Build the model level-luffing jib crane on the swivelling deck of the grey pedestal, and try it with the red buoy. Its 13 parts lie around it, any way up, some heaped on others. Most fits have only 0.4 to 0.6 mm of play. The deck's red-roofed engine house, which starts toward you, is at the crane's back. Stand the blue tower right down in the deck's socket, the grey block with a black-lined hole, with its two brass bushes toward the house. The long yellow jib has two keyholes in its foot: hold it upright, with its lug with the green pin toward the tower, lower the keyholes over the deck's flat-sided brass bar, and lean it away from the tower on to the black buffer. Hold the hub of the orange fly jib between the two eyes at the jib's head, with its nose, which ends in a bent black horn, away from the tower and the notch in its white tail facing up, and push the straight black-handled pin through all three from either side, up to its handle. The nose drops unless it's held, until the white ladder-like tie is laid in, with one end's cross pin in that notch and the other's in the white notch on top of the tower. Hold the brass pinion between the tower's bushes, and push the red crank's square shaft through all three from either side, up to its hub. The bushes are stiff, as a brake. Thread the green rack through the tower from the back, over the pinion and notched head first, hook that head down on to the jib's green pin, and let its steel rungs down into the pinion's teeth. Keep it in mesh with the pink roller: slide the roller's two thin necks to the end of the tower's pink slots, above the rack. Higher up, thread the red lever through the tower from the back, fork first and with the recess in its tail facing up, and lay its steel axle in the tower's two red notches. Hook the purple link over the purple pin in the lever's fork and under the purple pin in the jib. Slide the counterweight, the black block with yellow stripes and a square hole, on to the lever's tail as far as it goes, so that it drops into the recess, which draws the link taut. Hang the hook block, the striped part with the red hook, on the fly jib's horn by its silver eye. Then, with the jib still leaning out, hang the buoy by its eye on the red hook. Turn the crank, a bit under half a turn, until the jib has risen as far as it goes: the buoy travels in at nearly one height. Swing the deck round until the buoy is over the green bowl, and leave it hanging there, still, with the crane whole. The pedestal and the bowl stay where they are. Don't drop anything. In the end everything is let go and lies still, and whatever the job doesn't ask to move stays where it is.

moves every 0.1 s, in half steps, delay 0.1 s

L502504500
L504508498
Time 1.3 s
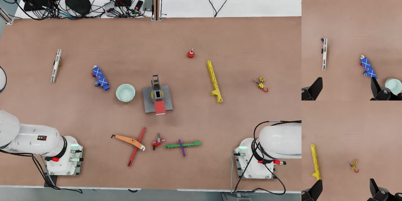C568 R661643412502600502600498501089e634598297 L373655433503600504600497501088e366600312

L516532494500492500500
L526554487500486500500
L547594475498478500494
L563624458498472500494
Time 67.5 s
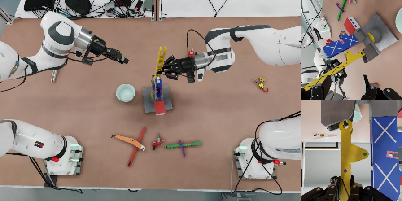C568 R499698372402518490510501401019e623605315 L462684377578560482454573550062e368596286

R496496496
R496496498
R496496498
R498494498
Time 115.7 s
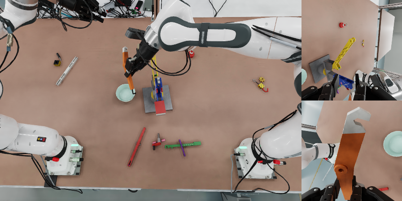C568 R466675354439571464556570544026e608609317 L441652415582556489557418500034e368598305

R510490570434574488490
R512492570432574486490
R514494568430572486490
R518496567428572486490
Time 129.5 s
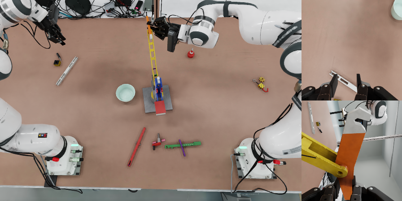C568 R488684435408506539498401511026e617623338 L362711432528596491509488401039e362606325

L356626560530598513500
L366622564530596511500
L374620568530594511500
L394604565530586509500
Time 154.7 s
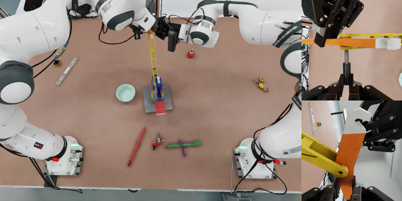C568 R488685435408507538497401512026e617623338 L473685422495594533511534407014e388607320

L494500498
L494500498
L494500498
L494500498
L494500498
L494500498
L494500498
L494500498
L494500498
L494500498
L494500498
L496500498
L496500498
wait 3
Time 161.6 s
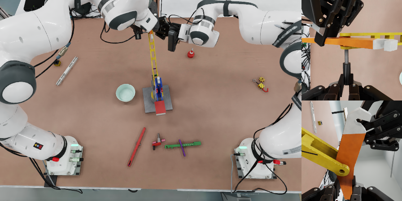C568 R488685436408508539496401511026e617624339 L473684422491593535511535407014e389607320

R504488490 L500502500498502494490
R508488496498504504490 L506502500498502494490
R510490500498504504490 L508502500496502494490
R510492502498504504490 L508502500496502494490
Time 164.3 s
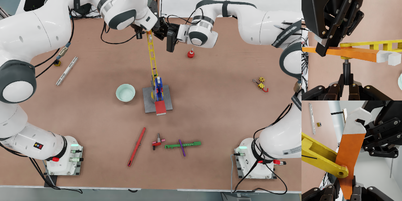C568 R486684434408507538497401511026e616624338 L476685422496594533511533406014e389607321

R504498502 L488500502502506504490
R504496502 L488498500502502506490
R504496502 L490498500502500508490
R504496502 L490498498502496508490
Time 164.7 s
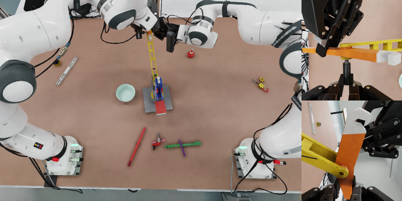C568 R486684434408507539497401511026e616624338 L476685422496594533510533406014e389607321

R504496502 L492498498502494508490
R506498502 L496498500502496506490
R506498502 L498500500504496504490
R506498502 L502502502504498502490
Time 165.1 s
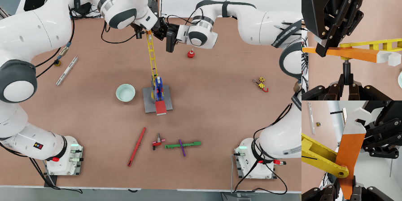C568 R486684434408507539498401511026e616624338 L475684422495595532510532406014e389608321

R506498502 L506502502
R506498502 L510502504
R506498502 L514502504
R506496502 L514502504
R506496502 L514502502
R504496500 L512500502
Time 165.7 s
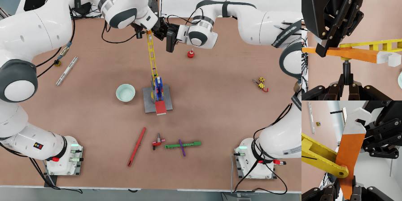C568 R486684435408507539498401512026e616624338 L476685422495595532510532406014e390608322

R504496500 L512500502
R504496500 L512500502
R504496500 L512500502
R504496500 L512500502506498500490
R504496500 L510500502506498500490
R504496500 L510500502506498500490
R504496500 L510500502506498500490
R504496500 L510500500506498500490
R502496500 L508502500506496500490
R500496500500500502490 L504500498506494502490
R498498498500498502490 L502500498506490502490
L504500496506488504490
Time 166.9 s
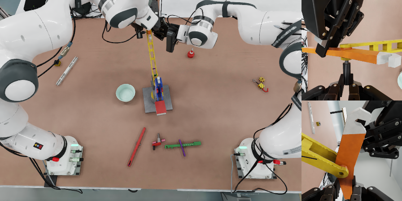C568 R487684435408507539498401512026e616624338 L476685422495595532511532406014e390608322

R496498498 L506500496504488504490
R496498500 L504500498506488504490
R494498500 L506502498506488502490
R494498500 L506502498506490498490
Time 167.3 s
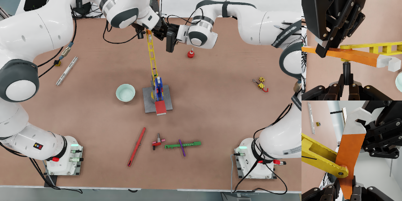C568 R486684434408507539498401512026e616624338 L476685422494595531515532406014e390609322

R492498500 L506504500506492496490
R490498498 L504506502508496496490
R490498498 L504506504508500494490
R488498498 L504506504508504496490
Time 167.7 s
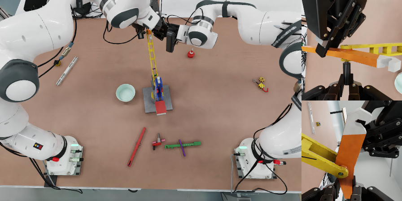C568 R486684434408507539498401512026e616624338 L477685422494595531516532407014e390609322

R486498498 L502504506506506498490
R484498496 L500502504506506502490
R486500498 L494500504504504506490
R486500498 L494500502504500508490
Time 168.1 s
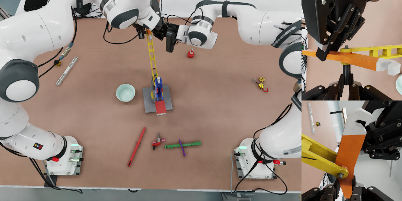C568 R486684434408507539498401511026e616624338 L478685422495595532515532407014e390609322

R486500498 L494498500504498508490
R486500498 L496500500504496508490
R486500498 L500502502504496506490
R488500500 L504502504504496504490
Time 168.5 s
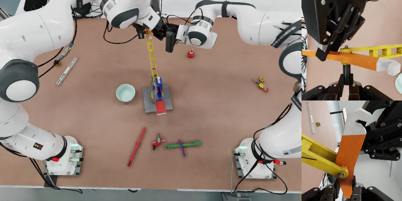C568 R486684434408507539498401511026e616624338 L477684422494595532515532406014e391609322

R488502500 L508504504506496502490
R488500500 L512504506506498500490
R488500500 L516504506506498500490
R488500500 L520504507506498500490
R488500500 L524504507506498500490
R488500498 L526504507506498500490
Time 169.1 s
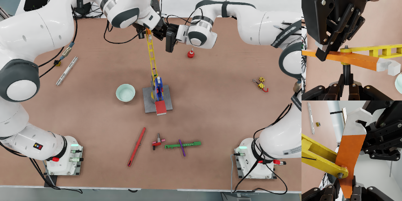C568 R486684434408507539498401511026e616624338 L477685422494595531515532406014e391609323

R486500498 L524502505506498500490
R486500496 L524502505506498500490
R484498496 L524502505508498500490
R484498496 L522502503508498500490
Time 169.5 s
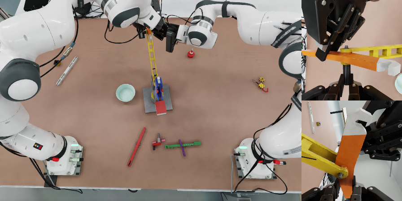C568 R486684435408507539497401511026e616624338 L478685422494595531515531406014e391609323

R484498496 L522500503508498500490
R484498496 L522500503506498500490
R484498496 L522500503506498500490
R484498496 L522500503506498500490
R484498496 L522500503506498500490
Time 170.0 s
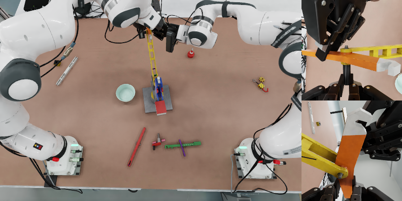C568 R486684435408507539497401511026e616624338 L478685422494595531515532406014e391609323

R488498496 L516500504
R492498498 L510500502504498500490
R496498500500500500490 L504500500502500500490
R500498500 L500500500500500500490
L500498500500500500514
L500498498500500500510
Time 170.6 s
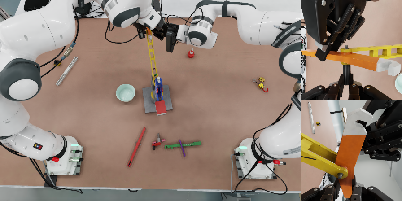C568 R486684435408507539497401511026e616624338 L478685422493595531515531406014e391610323

L500498498500500500510
hold
L488504504
L484508506
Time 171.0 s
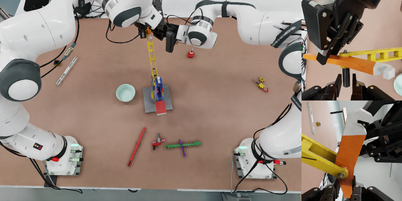C568 R486684434408507539497401511026e616624338 L480683421495595531514531406023e392610323

L484508506
L484508504
L486506504
L488504502
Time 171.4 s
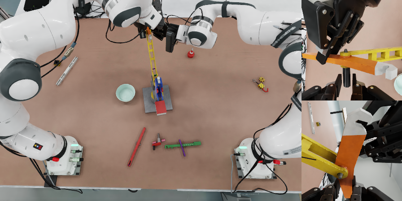C568 R486684434408507539497401511026e616624338 L479684422495595530515531406023e392610324

L492500500
L494500498
L496498498
L496498498
L496498498
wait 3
L496498500
L498496500
L498496500
L498496500
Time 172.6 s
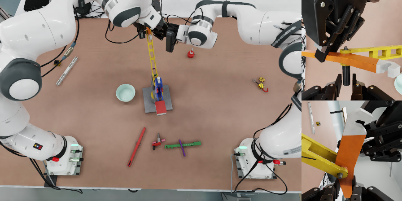C568 R486684435408507539497401511026e616624338 L478685422494595530515531406023e392610324

hold
hold
hold
hold
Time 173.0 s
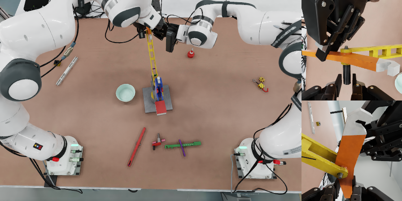C568 R486684435408507539497401511026e616624338 L478684422493595531515531406023e391609323

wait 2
L502500500
L502498498
L502488496
L504480494
L500462488
L497450482
L473448481496496500500
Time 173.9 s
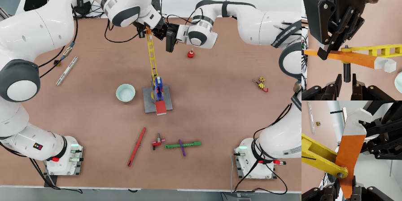C568 R486684435408507539497401511026e616624338 L478682421493595532515532406023e391609322

L453452481494496500500
L409476483492492498500
L373500480488488498500
L337526475486482496507
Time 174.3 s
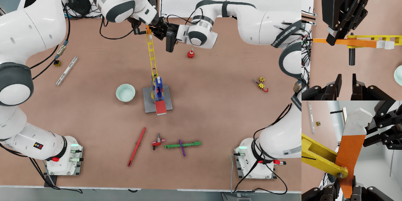C568 R486684435408507539497401511026e616624338 L470675420491595531517532407023e387606318

L319538473486480494507
L317554479488476490509
L319566485490472488500
L328580495490468484505
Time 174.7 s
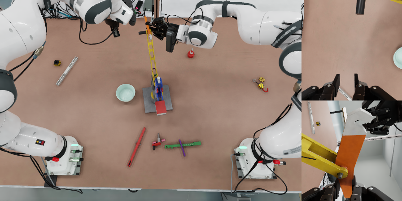C568 R486684435408507539497401511026e616624338 L442681419487596523527526407032e379600309

L338590503489466482500
L346598511489466480500
L354602514489464480500
L358604516491462480500
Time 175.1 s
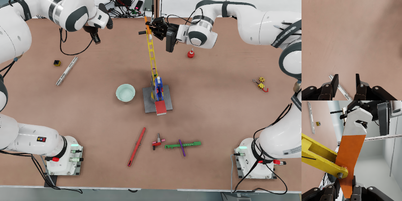C568 R486684435408507539497401511026e616624338 L414695419488598515544519412035e374598304

L362606518493460480500
L366610518493460480500
L369614520493458480500
L370618516493458482500
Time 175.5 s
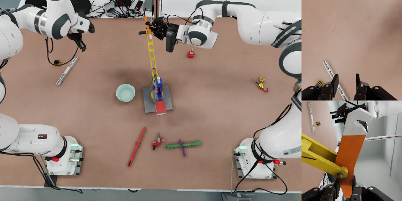C568 R486684435408507539497401511026e616624338 L389711420491599509562513423035e370599306

L368620512493456482500
L372618504496456484500
L376612498496456486500
L390600491498460488500
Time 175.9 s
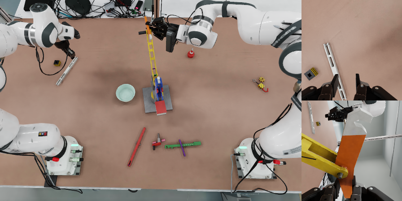C568 R486684435408507539497401511026e616624338 L367728418495600503578506437035e365601313

L402588489498462490500
L424578490500468492500
L440572494502472492500
L462568503502478494500
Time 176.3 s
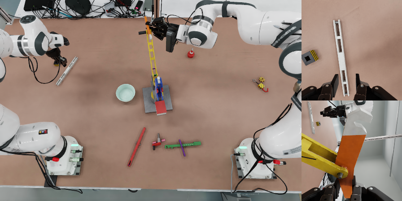C568 R486684435408507539497401511026e616624338 L350741413497600499587502450035e361603319

L478566509502484496500
L492552514504488496500
L499540518504490496500
L501524520504492496500
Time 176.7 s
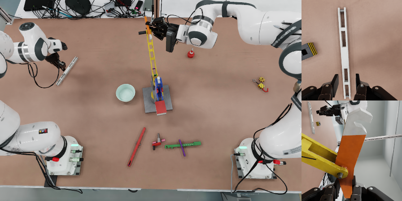C568 R486684435408507539497401511026e616624338 L346749411498600499589501454035e359605323

L501514520504492498500
L501508520504492498500
L501506520504492498500
L501506520504492498500
L501506520504492498500
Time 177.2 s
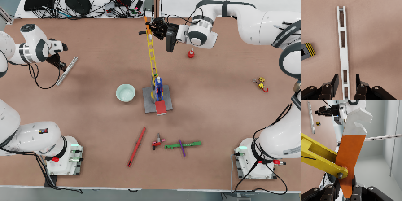C568 R486684435408507539497401511026e616624338 L346751411498600499589501455035e359606325

L501506518504494498500
L500506516
L502506512
L502504510
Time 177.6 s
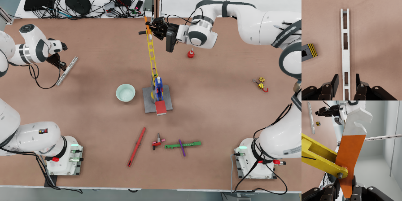C568 R486684435408507539497401511026e616624338 L346751412499600501591501458035e359606325

L502500508
L500498504
L500498502
hold
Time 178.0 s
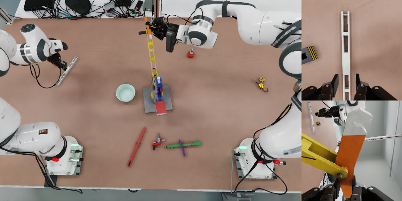C568 R486684435408507539497401511026e616624338 L346752414499600501591501458035e359607326

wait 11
L500500500
L500502502
L500508512498500498506
L501516522498500498506
L501528528498500498506
L503538528
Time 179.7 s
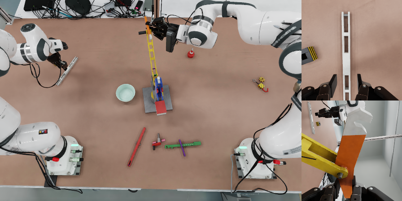C568 R486684435408507539498401511026e616624338 L346752415500600500591500458041e359607327

L503548522
L503550518
L503538518
L503532518
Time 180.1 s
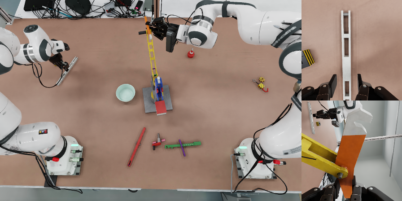C568 R486684435408507539498401511026e616624338 L346758416500600498591499458042e358610332

L503526518
L502524516
L502520516
L502520516
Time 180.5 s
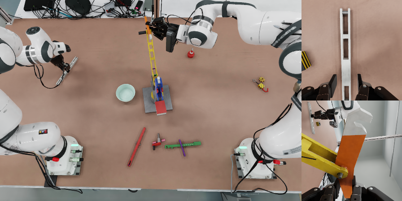C568 R486684435408507539498401511026e616624338 L346761416500600498591499458042e358612335

L502522516
L502518516
L502518516
L502516516
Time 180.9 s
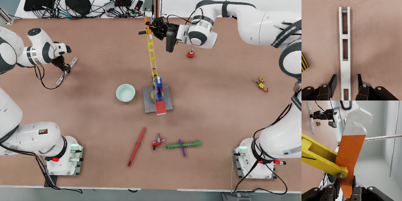C568 R486684435408507539498401511026e616624338 L346763416500600498591499458042e357613336

L500514516
L500512516
L500508516
L500506514
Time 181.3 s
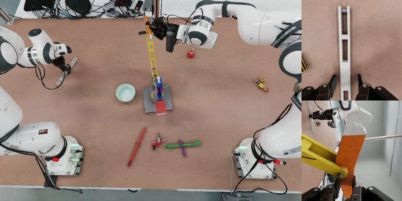C568 R486684435408507539498401511026e616624338 L346764416500600498591499458042e357614337

L500506514
L500506514
L502506512504500500460
L502506508502500500460
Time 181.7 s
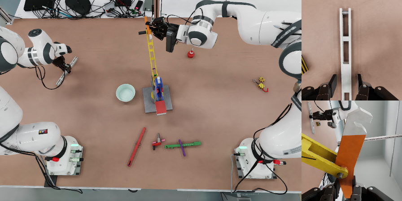C568 R486684435408507539498401511026e616624338 L346765417500600499591499458041e357614337

L502504504500500500460
L502500502500500500478
L500500500500500500482
L500500500500500500482
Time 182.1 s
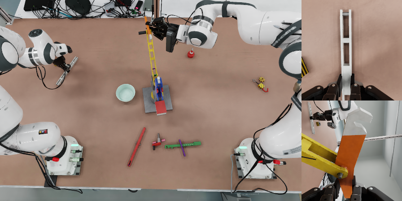C568 R486684435408507539498401511026e616624338 L346765418500600500591500458018e357615338

L500500500500500500482
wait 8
L500498500
L500496500
L500484500
L500470500
L502442500
L504416498500504500490
L522388501500516500490
L538370505502526502490
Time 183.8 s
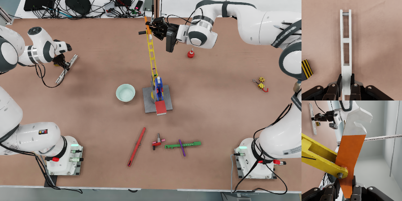C568 R486684435408507539498401511026e616624338 L347761420500600501590500457018e358613336

L570358512504546502490
L595354517508560502490
L614350515510574504490
L622348512510580506490
